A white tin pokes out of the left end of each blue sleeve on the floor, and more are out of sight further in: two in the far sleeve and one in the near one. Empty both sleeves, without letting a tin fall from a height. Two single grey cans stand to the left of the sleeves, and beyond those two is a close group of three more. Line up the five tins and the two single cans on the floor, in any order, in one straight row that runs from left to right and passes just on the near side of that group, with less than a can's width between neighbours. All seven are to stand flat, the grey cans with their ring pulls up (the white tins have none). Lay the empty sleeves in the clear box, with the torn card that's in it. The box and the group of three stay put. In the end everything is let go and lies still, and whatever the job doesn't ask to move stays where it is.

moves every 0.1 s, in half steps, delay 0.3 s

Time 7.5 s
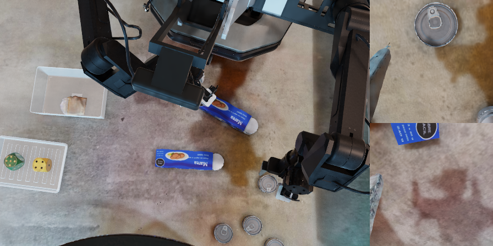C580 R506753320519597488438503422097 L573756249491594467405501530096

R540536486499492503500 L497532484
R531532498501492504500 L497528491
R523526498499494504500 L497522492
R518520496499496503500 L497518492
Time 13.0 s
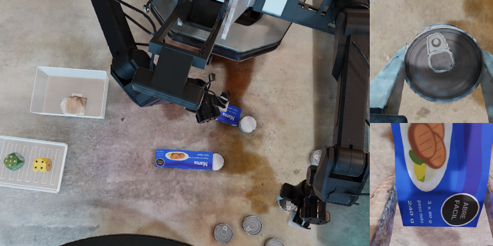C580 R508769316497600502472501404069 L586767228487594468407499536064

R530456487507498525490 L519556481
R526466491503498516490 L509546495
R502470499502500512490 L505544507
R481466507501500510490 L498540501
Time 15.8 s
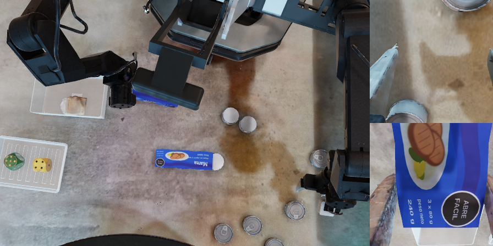C580 R451743323494600501485500401068 L606767238494594465401499514082

R437502507 L521508535503490497500
R439504509499500496490 L518508534504490499505
R438504509499496490490 L520506533502488499505
R413504512500500494490 L525508542502486499500
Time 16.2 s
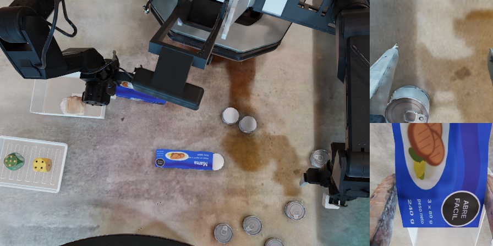C580 R440743325501600500487500401068 L610768244497594465400499508082

R438504509 L521508535504490499500
R439506509499500496490 L520508533504490499500
R435506508499496490490 L521506531499488498500
R409506513500500494490 L524506538501486497500
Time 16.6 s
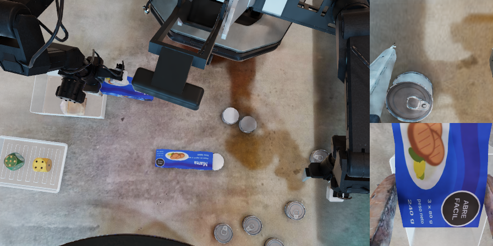C580 R429744327507600500489501401068 L613768249498594465400499501087

R437504507 L519508536504490499500
R439508509501502497490 L518506532502490499500
R436512510501498491490 L520504531500488500500
R414516514501500491490 L524506543504486499500
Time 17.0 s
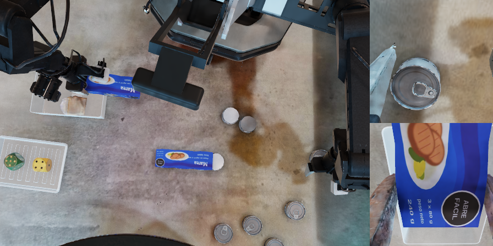C580 R417744327513599498492499400068 L616769254501594465400499494087

R438512511 L518508534504490499500
R439514509501502497490 L515506524502492499505
R437518507499500492490 L514504523502492499505
R416522508500502494490 L516504528502492499500
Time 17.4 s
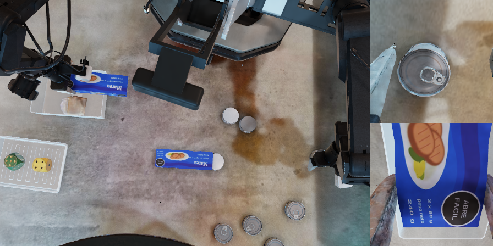C580 R406745329519598498493500400068 L619769259503594465401499488087

R440518511 L512506521502494499500
R446516509501502496490 L511506519502494499500
R447516506497500492490 L509504518502494499500
R437518507499502496490 L511504519502494499500
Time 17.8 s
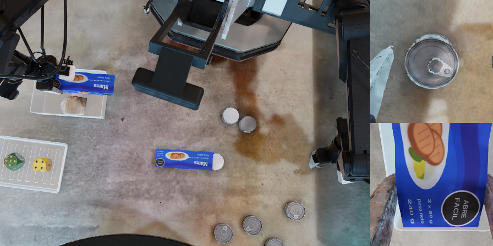C580 R395748329524597498494500400068 L621769262504594465401499484091

R449518512 L510504518502494499500
R462514507501502497490 L510504516
R470510504499502496490 L506504511
R472508506 L503504509
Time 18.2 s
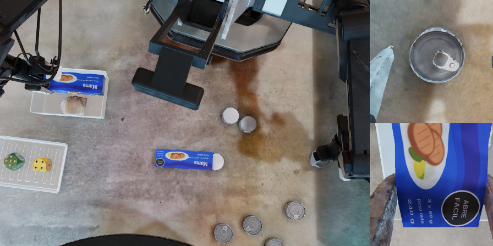C580 R386750330528596498494500400068 L622769264505594466402499482091

R475508509 L503504508
R479508507501500497490 L503504508
R480508505 L503504508
R479508505 L503504508
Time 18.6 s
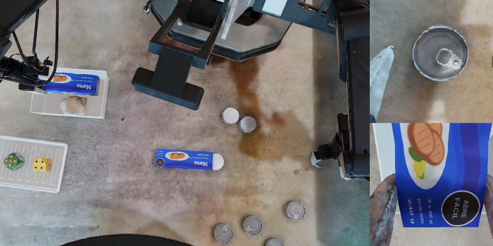C580 R381752330530595497493499400068 L623769265505594466402499481091

R479506505 L502502506
R486504507
R491504505
R496502506
